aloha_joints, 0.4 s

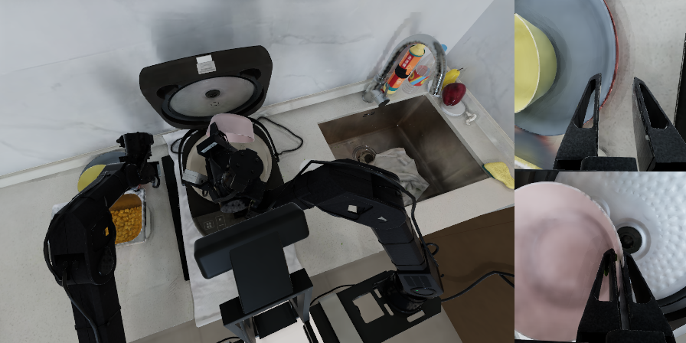R joints 55 118 -75 -71 -58 -142, 450 -17 308, 99 -8 -11, 14 50 86, 4. L joints -18 132 -113 23 31 -1, 550 236 71, 53 28 -80, -2 -94 -34, 23. Camera 133 8 759, 37 -15 -92, -36 -93 1
[-0.312, 2.307, -1.969, 0.400, 0.546, -0.014, 0.22, 0.962, 2.068, -1.311, -1.230, -1.021, -2.478, 0.04]

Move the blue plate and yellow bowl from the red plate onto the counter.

[-0.307, 2.320, -1.976, 0.383, 0.540, -0.004, 0.23, 0.962, 2.026, -1.326, -1.071, -1.022, -2.335, 0.00]
